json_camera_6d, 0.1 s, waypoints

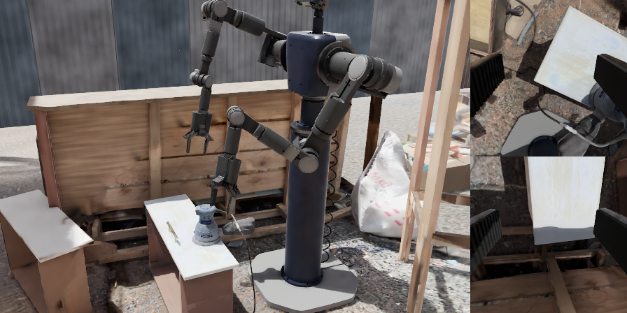R -181 -15 2012, -18 95 25, -91 -6 -42, 74. L -51 189 1545, -17 96 22, -76 -27 60, 74. Camera 1333, 0 -94 -34
{"right": {"position": [-0.181, -0.015, 2.012], "rotation": [0.382, 0.304, -0.873, -0.906, -0.063, -0.418], "gripper": 0.074}, "left": {"position": [-0.051, 0.189, 1.545], "rotation": [-0.633, 0.061, -0.772, -0.756, -0.267, 0.598], "gripper": 0.074}}

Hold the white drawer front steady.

{"right": {"position": [-0.166, 0.033, 2.011], "rotation": [0.413, 0.308, -0.857, -0.881, -0.105, -0.462], "gripper": 0.074}, "left": {"position": [-0.068, 0.207, 1.598], "rotation": [-0.696, -0.065, -0.715, -0.666, -0.314, 0.676], "gripper": 0.074}}
